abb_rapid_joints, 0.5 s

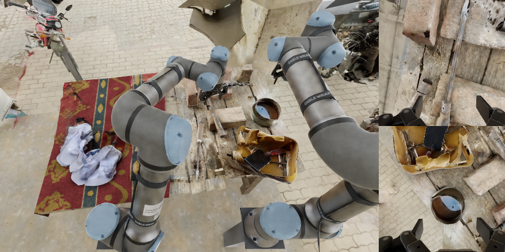R joints -89 -98 -86 -87 90 207, 549 -427 311, -1 0 -100, 45 90 0, 87. L joints -115 -125 -72 -73 90 -46, 596 -116 143, 0 0 -100, 36 -93 0, 87. Camera -106 16 990, 54 -1 -84, 0 -100 1
T_ROB_R: MoveAbsJ [-88.6,-97.7,-85.7,-86.9,89.9,207.4], vmax, fine, tool0;
T_ROB_R: g_MoveTo 87.0;
T_ROB_L: MoveAbsJ [-114.6,-125.2,-72.4,-72.5,90.0,-46.0], vmax, fine, tool0;
T_ROB_L: g_MoveTo 87.3;

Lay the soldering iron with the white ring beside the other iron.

T_ROB_R: g_MoveTo 87.5;
T_ROB_L: MoveAbsJ [-115.1,-121.0,-79.6,-69.7,89.9,-74.0], vmax, fine, tool0;
T_ROB_L: g_MoveTo 87.2;
